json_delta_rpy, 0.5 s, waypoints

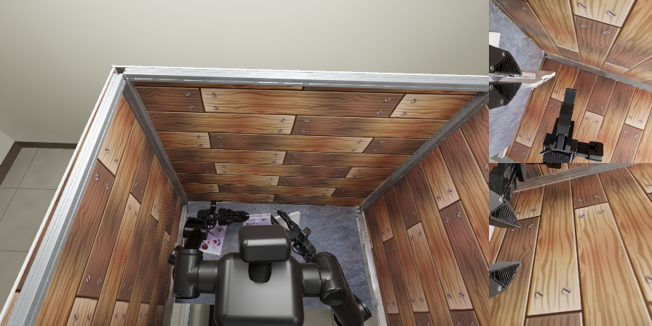R 364 -111 302, 77 64 -6, 62 -76 -16, 43. L 373 41 234, 8 -100 -5, -96 -9 28, 9. Camera -107 47 1630, 51 1 -86, 3 -100 1

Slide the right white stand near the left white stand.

{"right": {"position": {"x": -0.7, "y": -0.1, "z": -0.1}, "grip": 0.43}, "left": {"position": {"x": 0.1, "y": -1.4, "z": 0.6}, "rotation": {"roll": -0.2, "pitch": -0.2, "yaw": -0.1}, "grip": 0.28}}
